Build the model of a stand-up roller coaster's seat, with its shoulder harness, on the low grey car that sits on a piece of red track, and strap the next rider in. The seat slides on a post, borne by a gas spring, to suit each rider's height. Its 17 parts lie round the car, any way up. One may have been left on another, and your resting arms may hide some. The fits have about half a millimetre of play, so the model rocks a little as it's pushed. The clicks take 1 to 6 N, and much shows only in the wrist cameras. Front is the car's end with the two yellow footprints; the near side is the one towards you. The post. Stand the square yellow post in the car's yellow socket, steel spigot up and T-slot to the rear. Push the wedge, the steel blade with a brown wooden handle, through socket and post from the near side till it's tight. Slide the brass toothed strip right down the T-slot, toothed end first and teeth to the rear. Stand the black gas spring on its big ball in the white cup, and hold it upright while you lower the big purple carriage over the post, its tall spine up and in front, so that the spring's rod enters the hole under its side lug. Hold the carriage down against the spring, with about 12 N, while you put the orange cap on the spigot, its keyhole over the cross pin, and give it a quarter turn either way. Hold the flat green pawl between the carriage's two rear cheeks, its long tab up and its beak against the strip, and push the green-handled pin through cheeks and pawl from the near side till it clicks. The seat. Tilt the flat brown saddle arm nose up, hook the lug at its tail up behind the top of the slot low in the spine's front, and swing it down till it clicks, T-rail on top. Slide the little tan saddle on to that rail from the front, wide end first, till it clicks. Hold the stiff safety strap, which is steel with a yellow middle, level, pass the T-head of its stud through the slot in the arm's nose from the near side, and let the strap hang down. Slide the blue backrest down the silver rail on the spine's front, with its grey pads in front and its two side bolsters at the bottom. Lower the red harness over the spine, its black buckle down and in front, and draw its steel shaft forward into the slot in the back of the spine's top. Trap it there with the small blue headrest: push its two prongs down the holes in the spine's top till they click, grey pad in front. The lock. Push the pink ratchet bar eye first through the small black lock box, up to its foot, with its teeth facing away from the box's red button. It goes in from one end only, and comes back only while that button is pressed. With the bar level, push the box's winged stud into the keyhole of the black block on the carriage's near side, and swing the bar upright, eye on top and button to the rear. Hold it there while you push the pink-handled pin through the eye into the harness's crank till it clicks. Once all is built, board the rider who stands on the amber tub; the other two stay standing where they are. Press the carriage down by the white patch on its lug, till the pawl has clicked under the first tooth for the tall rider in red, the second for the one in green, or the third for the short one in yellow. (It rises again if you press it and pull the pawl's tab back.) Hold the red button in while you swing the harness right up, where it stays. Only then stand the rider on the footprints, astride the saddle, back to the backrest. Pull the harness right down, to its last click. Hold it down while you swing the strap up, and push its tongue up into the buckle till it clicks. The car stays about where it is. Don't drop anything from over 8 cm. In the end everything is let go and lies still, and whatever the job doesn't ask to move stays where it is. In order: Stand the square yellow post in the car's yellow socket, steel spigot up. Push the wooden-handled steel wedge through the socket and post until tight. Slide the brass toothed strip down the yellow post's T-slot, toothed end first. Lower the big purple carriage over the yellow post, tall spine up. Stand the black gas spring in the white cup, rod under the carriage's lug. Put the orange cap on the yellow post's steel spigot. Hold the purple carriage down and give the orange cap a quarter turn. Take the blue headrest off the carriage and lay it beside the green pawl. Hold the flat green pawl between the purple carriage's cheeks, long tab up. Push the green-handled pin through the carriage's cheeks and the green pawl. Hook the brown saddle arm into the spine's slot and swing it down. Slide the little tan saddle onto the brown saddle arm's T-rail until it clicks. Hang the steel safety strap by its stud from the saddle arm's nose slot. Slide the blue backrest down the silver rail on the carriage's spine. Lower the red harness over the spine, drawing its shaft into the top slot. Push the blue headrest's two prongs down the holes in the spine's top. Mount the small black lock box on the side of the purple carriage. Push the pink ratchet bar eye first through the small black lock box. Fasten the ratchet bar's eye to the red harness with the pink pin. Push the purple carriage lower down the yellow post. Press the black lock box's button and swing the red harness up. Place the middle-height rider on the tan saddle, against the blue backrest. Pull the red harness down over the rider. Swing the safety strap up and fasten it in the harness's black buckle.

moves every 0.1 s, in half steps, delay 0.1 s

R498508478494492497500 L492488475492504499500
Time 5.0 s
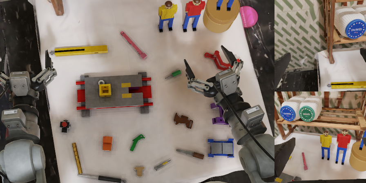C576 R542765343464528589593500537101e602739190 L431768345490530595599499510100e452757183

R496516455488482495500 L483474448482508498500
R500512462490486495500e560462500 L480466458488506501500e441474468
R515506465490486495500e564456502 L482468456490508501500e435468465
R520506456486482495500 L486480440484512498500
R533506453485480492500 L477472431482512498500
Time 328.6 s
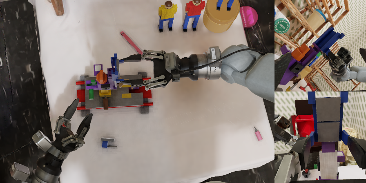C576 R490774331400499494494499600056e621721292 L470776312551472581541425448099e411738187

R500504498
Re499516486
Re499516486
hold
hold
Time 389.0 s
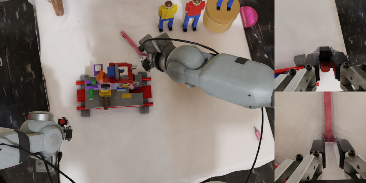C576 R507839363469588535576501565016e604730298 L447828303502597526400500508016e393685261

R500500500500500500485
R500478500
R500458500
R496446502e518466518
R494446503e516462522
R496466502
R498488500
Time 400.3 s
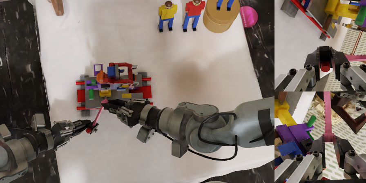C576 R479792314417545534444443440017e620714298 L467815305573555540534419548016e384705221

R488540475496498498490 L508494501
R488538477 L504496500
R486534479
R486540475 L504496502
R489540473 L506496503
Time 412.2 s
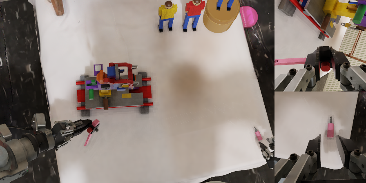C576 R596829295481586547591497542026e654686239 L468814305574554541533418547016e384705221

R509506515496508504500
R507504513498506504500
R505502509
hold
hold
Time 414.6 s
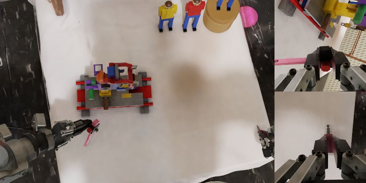C576 R594831302481585550593500536012e652694233 L468814305574554541533418547016e384705221

R496488500
hold
hold
hold
R471488507501500506490 L496502500508508503490
R444478515505502515490 L492504497514516503490
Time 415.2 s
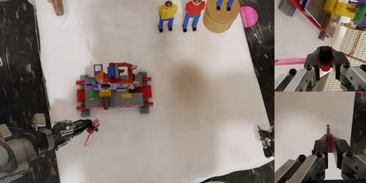C576 R593829302480584550593501536012e653691235 L468813305575553540535418544016e384705221

R446480515505502515490 L490506497510512503490
R447482509505502515490 L490504499512512503490
R437476512506502517490 L492502497516516504490
R426470513506502521490 L488504497516518506490
R451480509505502513490 L492504499510510503490
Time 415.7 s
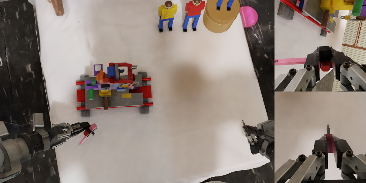C576 R577823305469578554593513535012e652696231 L466815303578551536543414528016e384706222

R453480509505502513490e492522477 L494500501512510503490
R441476508506500517490 L494502495516516504490
R429470511508500521490 L491502493516518504490
R453480509505500513490 L490502499510510503490e500494516
R453480507505500513490 L494500499512510503490e498492516
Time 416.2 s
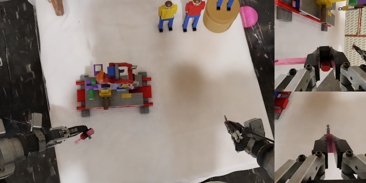C576 R565818307460571558591523534012e650701226 L464815301581550532548413514016e384706224

R441474510506498517490 L499498494516516506490
R427470511506498519490 L497498492518518506490
R453480509505500511490 L496496498510510503490
R451478509505500513490 L498496498510510503490
R441476510506498517490 L503494494516516504490
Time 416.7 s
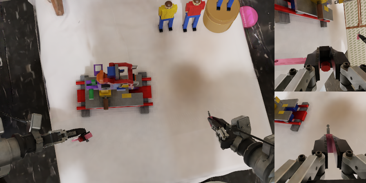C576 R552812309452563561588532536012e647708223 L464815299583549528552414497016e384705226

R430470513508496519490 L501494492518518504490
R455482510505498513490 L500496498510510503490
R455484512507498513490e480534482 L502496498510510503490
R442480514509498515490e472546479 L505492494516516504490
R430476517508498517490 L507492495518518504490
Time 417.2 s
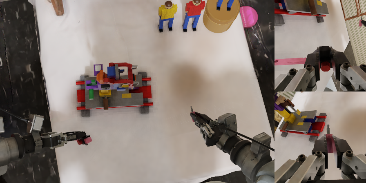C576 R537806312443552563582541540012e642716220 L465813297584549522553418480016e384704227

R455484512505498513490 L502494500512512503490
R454488516505498513490 L504494498512512503490
R444490521507496515490 L506492497516516504490
R429484527510496517490 L509490495516518504490
R458492520507498511490 L506492501510512503490
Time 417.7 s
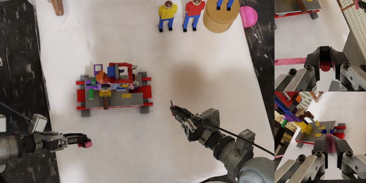C576 R523802316435540564575549545012e635727219 L466812295585549517552423462016e384704228

R458500522505498511490 L506490499514516503490
R447506533507496515490 L513486493522526504490
R459504526507498511490 L510488497514518501490
R489506511 L512488499514518501490
L513488495522526504490
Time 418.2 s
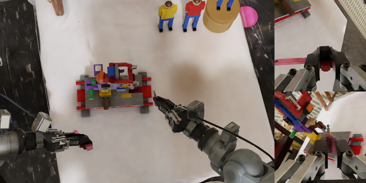C576 R514802321431532565570553548012e628736220 L467810293586550509546431445016e384703231

L514484497525530507490
L516482500525530507490
L520482498524530504490
L520482498524530504490
L518482500524532504490
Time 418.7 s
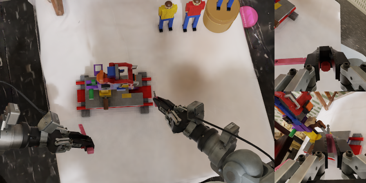C576 R514803321431532565570553548012e628736220 L470808291584555498532448421016e385701235

L518480500526532505490
L520480504526530505490e503496514
L520480502524530504490
L521480506524532504490
L521480508523532506490
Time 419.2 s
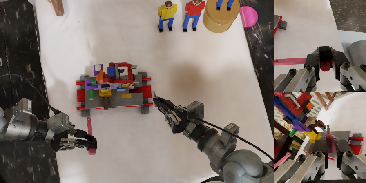C576 R514803321431532565570553548012e628736220 L473804291578561487509468406016e386699239

L519480510523532506490
L519480508523532508490
L517482510523532510490
L519482512523532508490
L519482514521532508490
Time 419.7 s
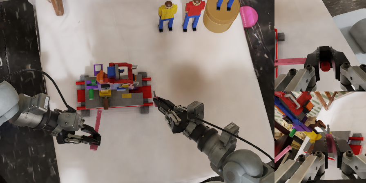C576 R514803321431532565570553548012e628736220 L477801293568571480484487402016e387696246

L517484512521532510490
L517484514523532510490
L517484516523532508490
L514486517521532508490
L512488517521532510490
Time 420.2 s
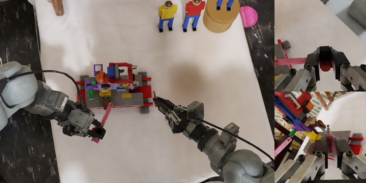C576 R514803321431532565570553548012e628736220 L479799296554581477457503410016e390692253

L512488517521532510490
L512488517521532508490e512494523
L510490517523532510490e512494521
L510490519523530512490
L512488517523530514490
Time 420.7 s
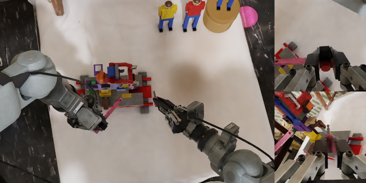C576 R514803321431532565570553548012e628736220 L481797301539590481433513427016e393690259

L508490519523530514490
L508492517523528516490
L506494519523528516490
L508492517523530516490
L506494519523528516490
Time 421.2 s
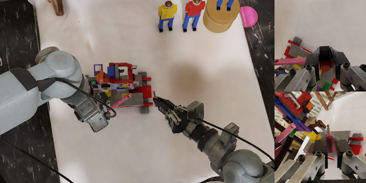C576 R514803321431532565570553548012e628736220 L481796306522597492415515449016e397686266

L506494519523528516490
L504494517523528516490
L504496517523528516490
L505496515521528514490
L503496506513518509490
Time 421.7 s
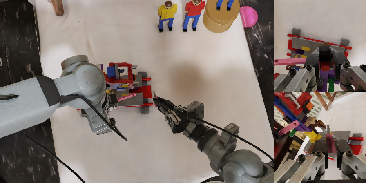C576 R514803321431532565570553548012e628736220 L481796311507599509404510474016e401683272

L503498506511514509490
L501498514515518512490
L503498512515518510490e509502511
L501498510513516509490e507502509
L503498508513518509490
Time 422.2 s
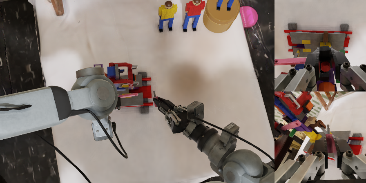C576 R514803321431532565570553548012e628736220 L481795315501598521401503489016e403681274

L506498503507512507490
L502500498
L502498500
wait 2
L502498504504500500490
L503498506506500501490
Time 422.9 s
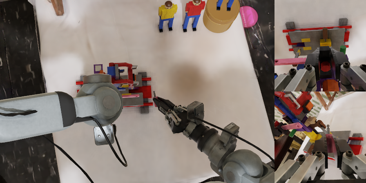C576 R514803321431532565570553548012e628736220 L481795315499597525400501494016e405681276

L504500504
L504500504
L502500504
L499500506
L499500508
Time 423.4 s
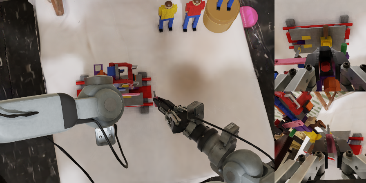C576 R514803321431532565570553548012e628736220 L482795316499596526400500494016e405681276

L499500508
L501498508
L501498508
L501498508
L501498508
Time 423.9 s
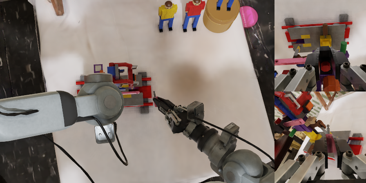C576 R514803321431532565570553548012e628736220 L481795318499596526400500494016e405681276

L501498506
L502498504
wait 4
L501500506
L501500508
L499500508502498502490
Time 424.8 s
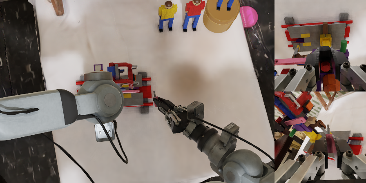C576 R514803321431532565570553548012e628736220 L481795319499596526400500494016e406681277

L499498508
L500500504
hold
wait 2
L500500502501500490490
L502500500502500480490
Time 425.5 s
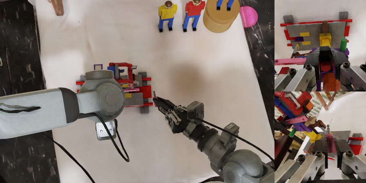C576 R514803321431532565570553548012e628736220 L481795319500596527400502493016e404681275

L500500498503500474490
L500500496501502474490
L500500496501502474490
L500500498503500474490
L500500498503500472490
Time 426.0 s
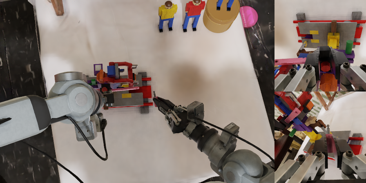C576 R514803321431532565570553548012e628736220 L482795320522593528403525494016e394682263

L500502498501500472490
L500502498501500474490
L500500498503500474490
L500500498503500474490
L502502498501500474490
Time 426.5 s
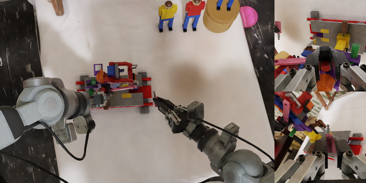C576 R514803321431532565570553548012e628736220 L482795319544585530412547496016e387685251

L500502498501500474490
L500502498503500472490
L500502498503500472490
L500502498501500474490
L500502500501500474490
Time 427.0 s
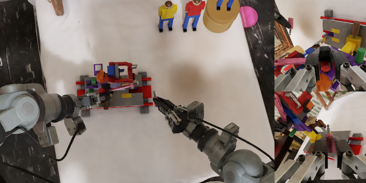C576 R514803321431532565570553548012e628736220 L482795319563571531426567498016e385688243

L500500500501500474490
L500500500501498474490
L500502500501500474490e501530488
L500502498501500472490
L500500500501500472490
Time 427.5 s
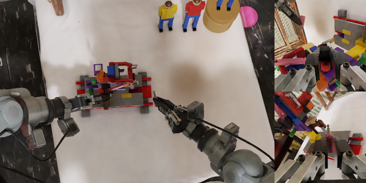C576 R514803321431532565570553548012e628736220 L482795319578554531444583500016e385694241

L502502498501500474490
L502502500501500474490
L502502500501500474490
L500502502501500474490
L502502500501500472490
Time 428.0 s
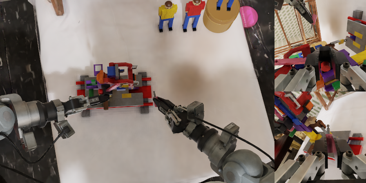C576 R514803321431532565570553548012e628736220 L482794319589534531464593501016e388702243

L502502500501500472490
L500502502501500474490
L502502500501500474490
L502502500500500476490
L502502500500500478490
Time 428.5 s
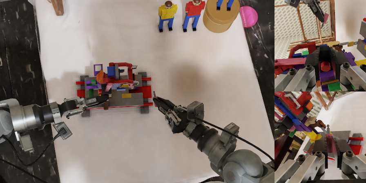C576 R514803321431532565570553548012e628736220 L482794319594512531487599502016e393711247

L502502500499500486490
hold
hold
hold
hold
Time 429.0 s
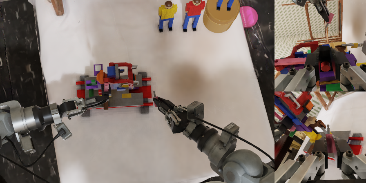C576 R514803321431532565570553548012e628736220 L482794319595506531493600502016e396715248

R489470489487500505490
R478442478477500510490
R453412465472502515490
R440410456468502517490
R422406452466502519490
R419410462466502517490
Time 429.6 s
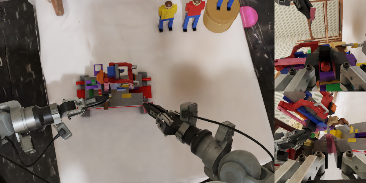C576 R504787312429541557564571529012e628735218 L482794319595506531493600502016e396715248

R421426482472502515490
R434444501481500514490e444550496
R447460509483500510490e448546501
R461470512487502507490
R477478510495502506490
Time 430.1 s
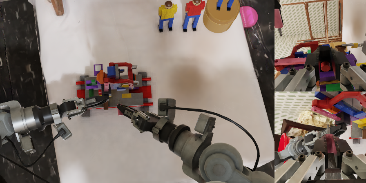C576 R489776311426545549557581513012e618743217 L482794319595506531493600502016e396715248

R483490508494500503490
R485496513492500503490
R484492521494500503490
R490498517
R492498517496500502490
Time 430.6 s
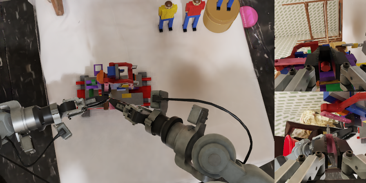C576 R485774314424545547555583508012e613748219 L482794319595506531493600502016e396715248

R491500513494500503490
R490496515
R493498513496500502490
R495498508
R499498506
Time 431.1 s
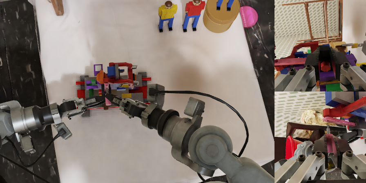C576 R483774316423546545553584505012e610750222 L482794319595506531493600502016e396715248

hold
hold
hold
hold
L500500500500500502490
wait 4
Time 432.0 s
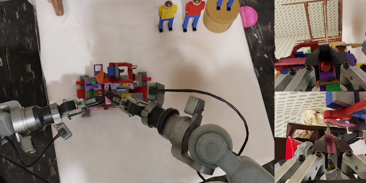C576 R483774316423546545553584505012e610751222 L482794319595506531493600502016e396715248

hold
R500502502502502500490
R500504502
R498504502
R498502502
R498500504
R499498506
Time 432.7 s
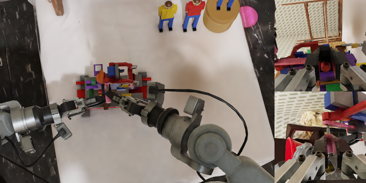C576 R483774317424546546553584505012e609751222 L482794319595506531493600502016e396715248

R500500504
R499500506
R499500506
R501500506
hold
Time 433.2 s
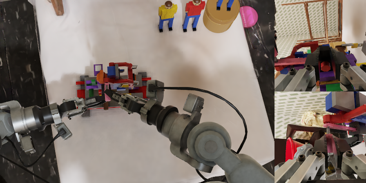C576 R482774318424546546553585505012e609751223 L482794319595506531493600502016e396715248

hold
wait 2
R499500508
R499500514502502500490
R499500512
R499500512
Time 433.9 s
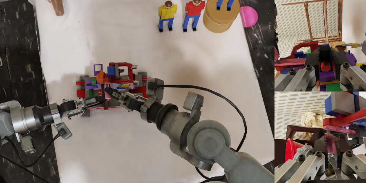C576 R482774320424545546553584505012e608752224 L482794319595506531493600502016e396715248

R501498514
R501496514502502500490
R502496516
R503496512
R503496508
